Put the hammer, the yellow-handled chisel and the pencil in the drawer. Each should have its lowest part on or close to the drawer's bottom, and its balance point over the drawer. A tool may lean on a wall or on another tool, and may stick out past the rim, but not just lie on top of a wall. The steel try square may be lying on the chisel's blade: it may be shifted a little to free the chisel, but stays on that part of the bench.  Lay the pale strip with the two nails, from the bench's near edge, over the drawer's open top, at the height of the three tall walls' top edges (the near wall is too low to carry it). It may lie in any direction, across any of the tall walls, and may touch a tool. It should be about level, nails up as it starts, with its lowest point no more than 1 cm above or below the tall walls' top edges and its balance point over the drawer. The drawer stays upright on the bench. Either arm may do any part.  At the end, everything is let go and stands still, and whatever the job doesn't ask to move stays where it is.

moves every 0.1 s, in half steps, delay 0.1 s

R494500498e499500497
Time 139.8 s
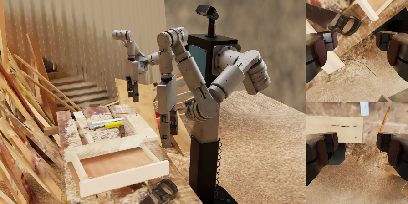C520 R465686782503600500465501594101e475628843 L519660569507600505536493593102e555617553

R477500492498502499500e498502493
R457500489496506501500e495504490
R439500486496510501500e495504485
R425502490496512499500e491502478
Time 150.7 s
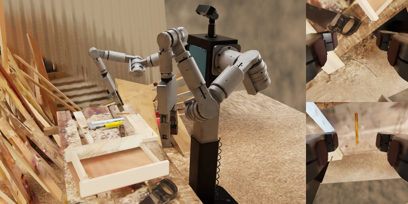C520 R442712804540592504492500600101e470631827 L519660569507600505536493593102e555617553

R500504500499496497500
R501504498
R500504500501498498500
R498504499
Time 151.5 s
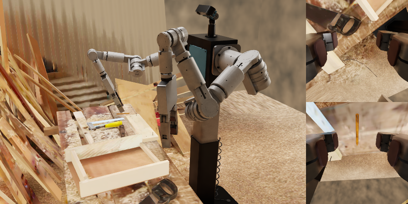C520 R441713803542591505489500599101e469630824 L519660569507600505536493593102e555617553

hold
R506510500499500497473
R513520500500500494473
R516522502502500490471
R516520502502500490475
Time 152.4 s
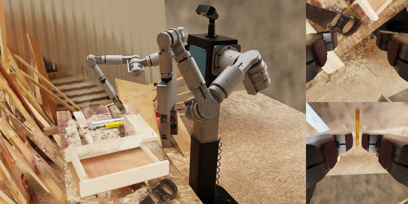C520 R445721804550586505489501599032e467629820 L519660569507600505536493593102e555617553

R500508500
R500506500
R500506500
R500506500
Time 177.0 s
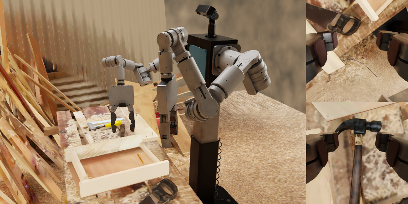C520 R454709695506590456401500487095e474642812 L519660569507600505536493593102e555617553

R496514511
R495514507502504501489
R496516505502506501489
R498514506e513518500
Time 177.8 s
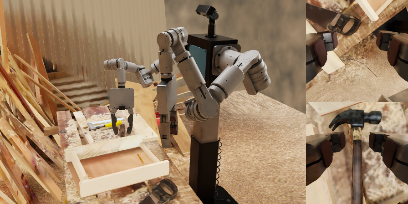C520 R452714698503590457400500494068e478646814 L519660569507600505536493593102e555617553

R500510500
R500510500
R501510498500500500496
R501508498
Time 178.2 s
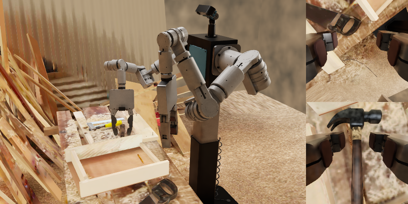C520 R452716698502590457400500495066e478647815 L519660569507600505536493593102e555617553

R501506498
R501506498
R501506498
R501506498
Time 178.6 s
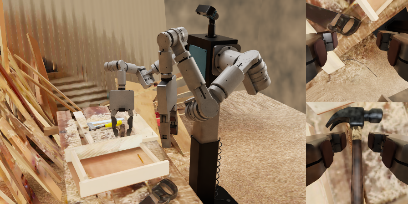C520 R452717697502590457400500495063e479648814 L519660569507600505536493593102e555617553

R501506498
R501506498e506510494
R501504498e506510494
R503502497
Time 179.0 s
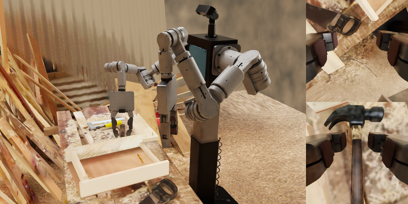C520 R452719697502590457400500494063e479648814 L519660569507600505536493593102e555617553

R502504501
R500504500
R500506500
R500506500
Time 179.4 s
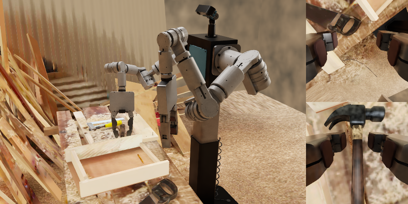C520 R453719697502590457400500494063e480649814 L519660569507600505536493593102e555617553

R500504500
R500504500
hold
R500502500500500500460
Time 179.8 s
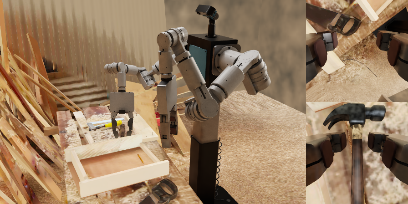C520 R453720697502590457400500494063e480649814 L519660569507600505536493593102e555617553

R500500500500500500460
R502500501500500500477
R500500500500500500486
R500500500500500500495
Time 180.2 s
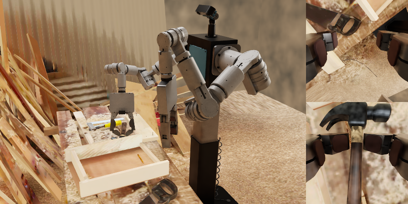C520 R453722698502590458400500495007e480650814 L519660569507600505536493593102e555617553

hold
hold
hold
hold
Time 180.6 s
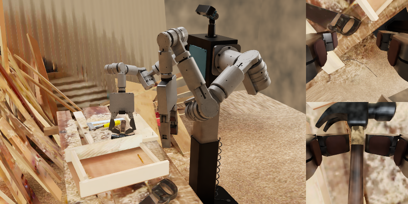C520 R452722698502591458400500495004e480649814 L519660569507600505536493593102e555617553

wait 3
R500488500
R500478500
R499474497
R499474497
R498472499
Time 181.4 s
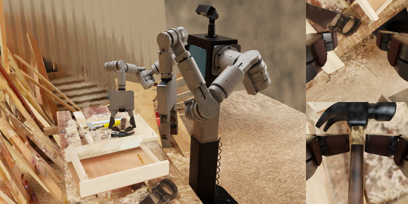C520 R452717698502591458400500495004e479648813 L519660569507600505536493593102e555617553

R500472500
R501474498
R498474499
R498474499
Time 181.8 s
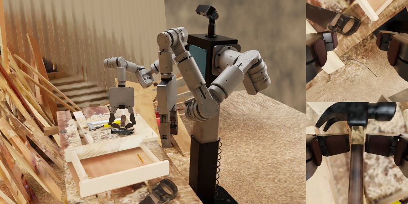C520 R453711698502591458400500495004e477646812 L519660569507600505536493593102e555617553

R499474497
R500472500
R500472500e498500487
R499474497e500502483
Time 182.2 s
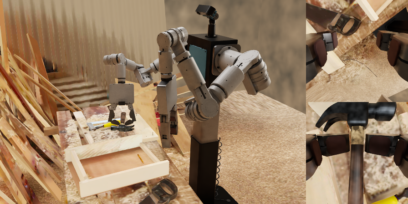C520 R453706698502591458400500495004e475643811 L519660569507600505536493593102e555617553

R502472494
R501484498
R498496499
hold
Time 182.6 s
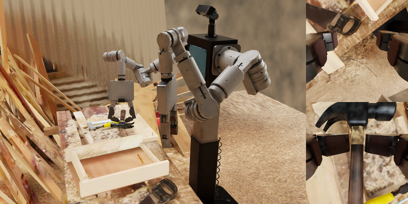C520 R452702697502590457400500495004e475643808 L519660569507600505536493593102e555617553

hold
R502498477498498499496e498498487
R508488418492498497496e495492449
R519478347488500493496e494480404
R534470295485498495496e497466367
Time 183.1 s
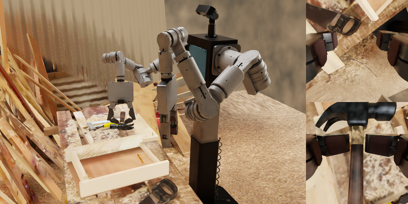C520 R453700684504589454400501495004e475641800 L519660569507600505536493593102e555617553

R552464268486498497496e509452346
R568462267488498498496e524442341
R576464285489496500496e537438350
R574470320492498504496e545442371
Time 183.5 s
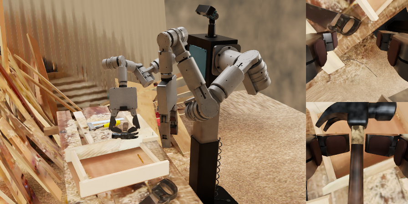C520 R464693636506583445400503494004e477632771 L519660569507600505536493593102e555617553

R561478367495498507496e543452405
R541486423e529470444
R518496473e511490481
R504500495
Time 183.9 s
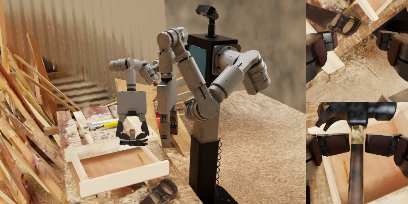C520 R475689612504581442400500492004e484623752 L519660569507600505536493593102e555617553

hold
hold
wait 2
R507520498e502504501
R520570497505498498496e509504493
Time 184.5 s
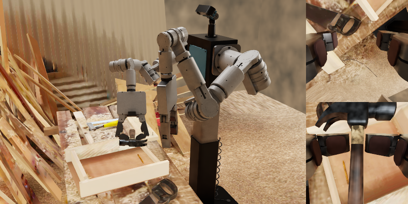C520 R475689612504581442400500493004e485622751 L519660569507600505536493593102e555617553

R520622499511496498496e519502482
R501640504513500500496e526502475
R483622507509504503496e523502478
R478578507507504505496e516502486
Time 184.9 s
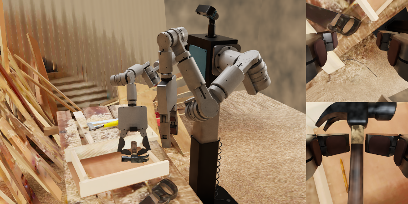C520 R476713612505585447400501493004e488623749 L519660569507600505536493593102e555617553

R489530507e507500492
R499504502
hold
hold
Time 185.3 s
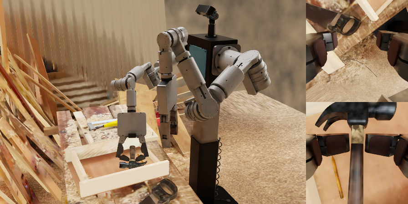C520 R474720612503586449400499494004e490623747 L519660569507600505536493593102e555617553

hold
R500494500500500500514
R501488498500500500508
R501484498500500500521
R500500500500500500510
R500500500
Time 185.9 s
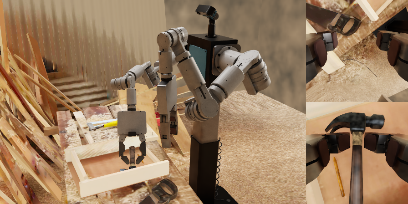C520 R474718612503586449400500494024e489623747 L519660569507600505536493593102e555617553

R499506502
R499518502
R499514502
R501498503500500500517
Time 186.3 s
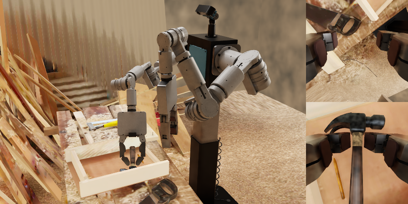C520 R474719611503586449400500494026e490623747 L519660569507600505536493593102e555617553

R500488500500500500518
R501482498500500500514
R500474500500500500512
R500484500
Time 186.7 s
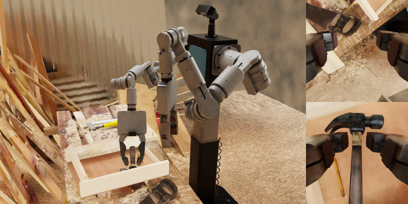C520 R474717612503586449400500494052e489622747 L519660569507600505536493593102e555617553

R500486500500500500512
R500476500500500500511
R498484499
R499484502500500500509
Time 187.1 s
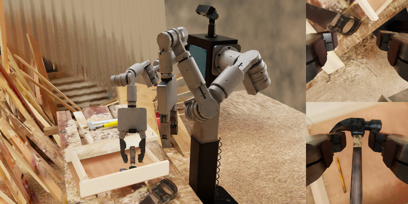C520 R474713612503586449400499493063e488620747 L519660569507600505536493593102e555617553

R498476506500500500509
R495474507500500500509
R497474508500500500508
R499484504
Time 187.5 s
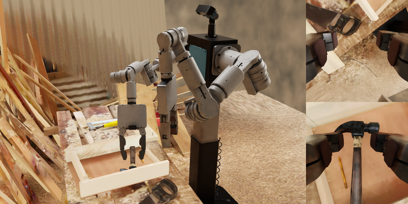C520 R474708613503586449400500493076e486619748 L519660569507600505536493593102e555617553

R499484504500500500506
R499478508500500500507
R501484503
R499484502500500500507
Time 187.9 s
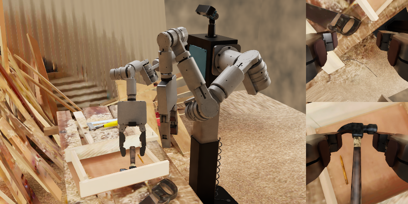C520 R474704614503586449400500493083e486619749 L519660569507600505536493593102e555617553

R497478508500500500508
R499484504
R499484504500500500506
R500476506500500500508
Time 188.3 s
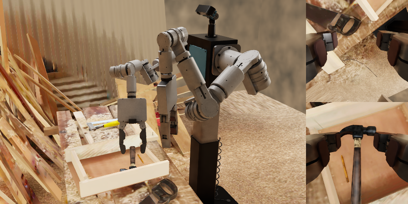C520 R474700615503586449400500493091e485620750 L519660569507600505536493593102e555617553

R501484503
R499484504500500500506
R499478508500500500507
R504484501
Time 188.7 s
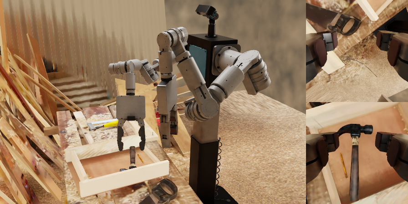C520 R473697617503586449400500494099e485620750 L519660569507600505536493593102e555617553

R500496500
hold
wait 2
R492498505e500502500
R467498522501508498500e488504515
